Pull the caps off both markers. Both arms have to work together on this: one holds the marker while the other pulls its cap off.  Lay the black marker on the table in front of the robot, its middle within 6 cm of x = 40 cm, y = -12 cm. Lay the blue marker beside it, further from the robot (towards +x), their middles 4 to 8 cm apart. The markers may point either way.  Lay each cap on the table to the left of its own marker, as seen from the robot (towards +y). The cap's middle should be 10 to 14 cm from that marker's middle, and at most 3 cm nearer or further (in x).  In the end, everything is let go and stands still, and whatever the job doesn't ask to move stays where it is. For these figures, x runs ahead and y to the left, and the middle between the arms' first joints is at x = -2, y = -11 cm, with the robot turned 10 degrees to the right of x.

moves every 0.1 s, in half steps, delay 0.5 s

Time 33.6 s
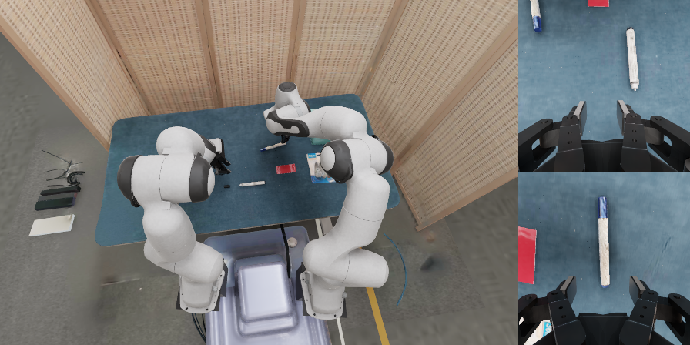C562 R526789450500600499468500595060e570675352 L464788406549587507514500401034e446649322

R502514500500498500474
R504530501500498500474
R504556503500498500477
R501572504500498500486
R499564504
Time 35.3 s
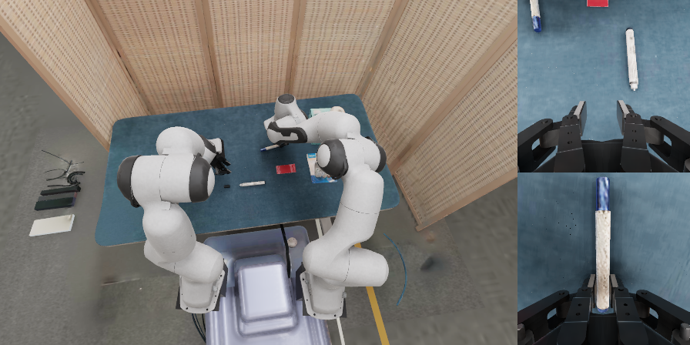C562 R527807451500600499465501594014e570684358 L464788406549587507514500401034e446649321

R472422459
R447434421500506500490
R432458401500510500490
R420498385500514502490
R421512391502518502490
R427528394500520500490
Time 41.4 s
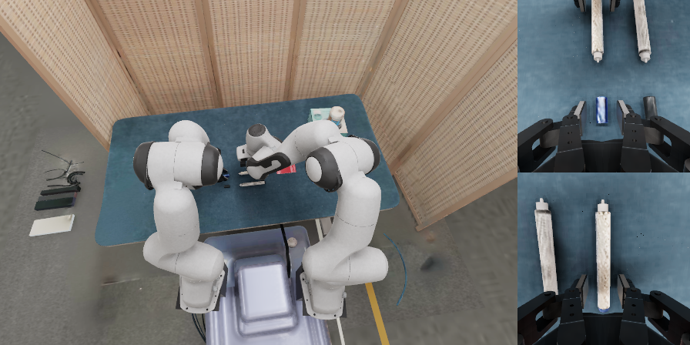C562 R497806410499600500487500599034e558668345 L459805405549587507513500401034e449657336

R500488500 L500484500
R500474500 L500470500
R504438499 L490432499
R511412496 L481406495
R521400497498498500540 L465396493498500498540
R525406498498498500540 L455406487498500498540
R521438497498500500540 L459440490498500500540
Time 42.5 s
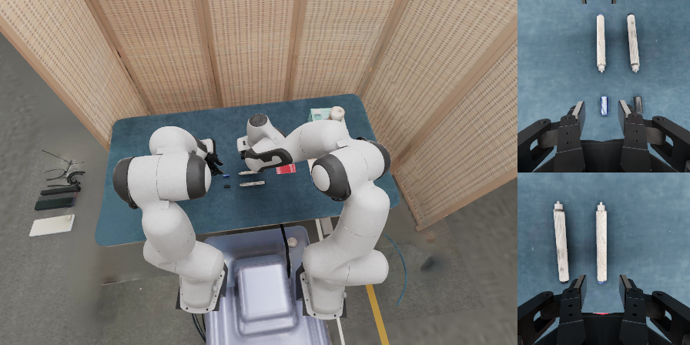C562 R499789411500600501486499599042e560660335 L454786405550587508514501401041e443649321

R499498496500498500505
hold
hold
hold
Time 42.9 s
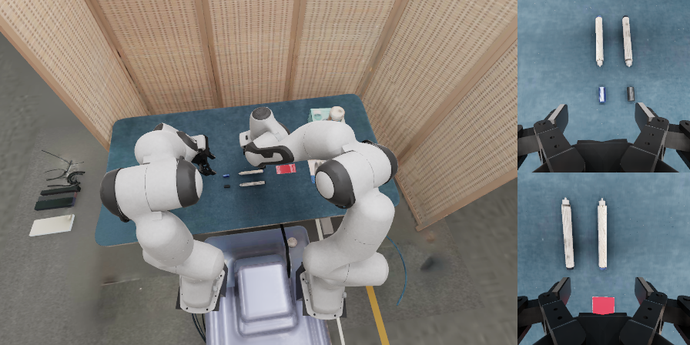C562 R502782411500600500487500599076e561656330 L449780404549587507514500401077e440647314

hold
hold
hold
hold
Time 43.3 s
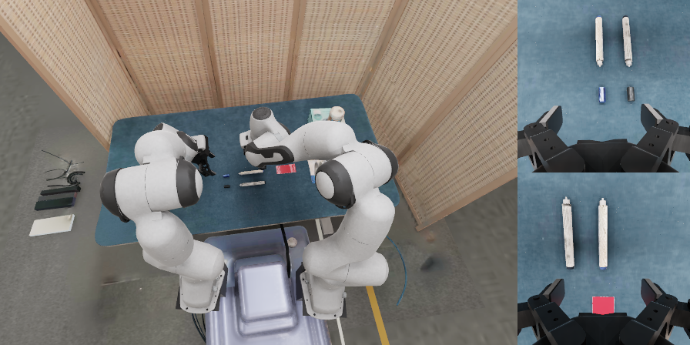C562 R502782411500600500486500599085e561656330 L449780404549587507514500401085e440647314

hold
hold
hold
hold
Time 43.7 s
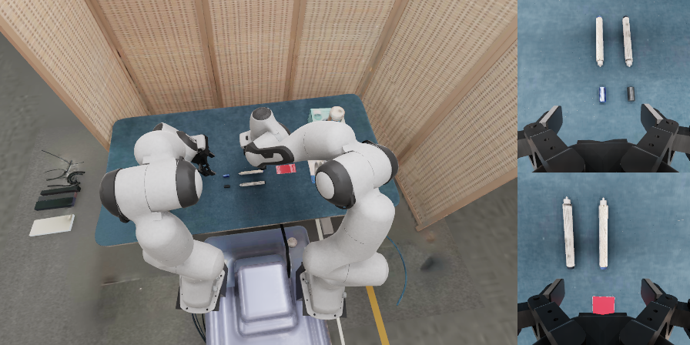C562 R502782411500600500486500599085e561656330 L449780404549587507514500401085e440647314

hold
hold
hold
hold
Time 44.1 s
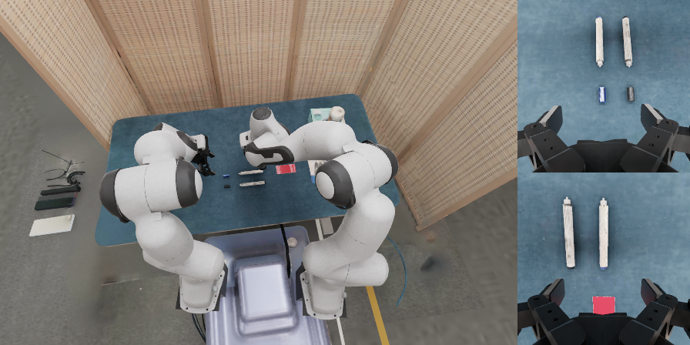C562 R502782411500600500486500599085e561656330 L449779404549587507514500401085e440647314

hold
hold
hold
hold
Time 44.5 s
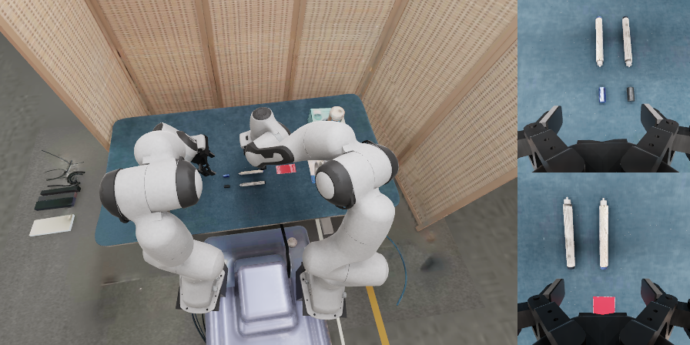C562 R502782411500600500486500599085e561656330 L449779404549587507514500401085e440647314

done
